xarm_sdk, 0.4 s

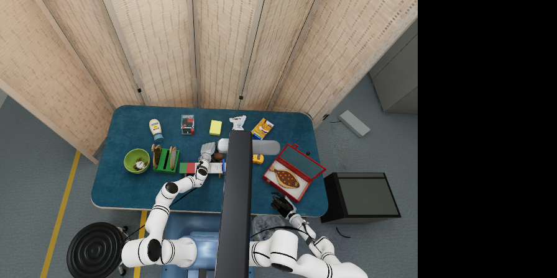R 270 -321 138, 62 60 50, 66 -6 -75, 26, tips -30 80 135, -35 121 134, -30 80 72, -46 84 67, -64 89 60. L 535 -35 30, -5 -78 -63, 99 6 -15, 65, tips 36 61 138, 39 140 136, 32 81 72, 49 85 65, 66 90 57. Camera 4 31 1297, 45 -1 -89, 2 -100 2
right.set_servo_cartesian([270.3, -320.7, 137.6, -56.3, -25.8, -62.0])
right.set_gripper_position(234)
right.move_thumb(-30.5, 80.3, 134.6)
right.move_index(-35.0, 121.3, 133.6)
right.move_middle(-29.6, 79.8, 72.3)
right.move_ring(-46.4, 83.5, 66.6)
right.move_little(-63.7, 88.8, 60.0)
left.set_servo_cartesian([535.0, -35.4, 29.5, -166.3, 49.8, 104.1])
left.set_gripper_position(574)
left.move_thumb(35.6, 61.5, 138.1)
left.move_index(39.1, 140.2, 135.5)
left.move_middle(32.1, 80.6, 71.5)
left.move_ring(49.1, 85.2, 65.1)
left.move_little(65.5, 90.2, 57.4)

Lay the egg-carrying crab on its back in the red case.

right.set_servo_cartesian([270.2, -320.7, 137.4, -56.2, -25.7, -62.0])
right.set_gripper_position(282)
right.move_thumb(-30.4, 81.1, 134.3)
right.move_index(-34.9, 120.5, 133.3)
right.move_middle(-29.5, 79.8, 72.2)
left.set_servo_cartesian([535.0, -36.3, 20.6, -166.3, 49.8, 104.1])
left.set_gripper_position(544)
left.move_index(39.1, 140.4, 135.6)
left.move_middle(32.0, 80.6, 71.4)
